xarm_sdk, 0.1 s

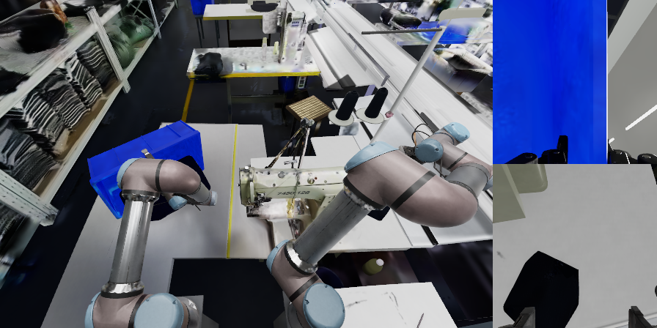R 520 -716 345, 16 20 -97, 97 -20 12, 88. L 682 457 381, 74 56 38, -28 -26 92, 33. Camera -69 -17 1158, 64 -2 -77, -5 -100 -1
right.set_servo_cartesian([519.6, -716.1, 345.3, 172.8, -13.0, 79.9])
right.set_gripper_position(850)
left.set_servo_cartesian([681.6, 456.9, 380.8, 67.7, -2.0, 127.8])
left.set_gripper_position(316)

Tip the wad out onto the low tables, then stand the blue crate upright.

right.set_gripper_position(848)
left.set_servo_cartesian([686.5, 461.8, 403.5, 67.7, -1.7, 128.0])
left.set_gripper_position(0)
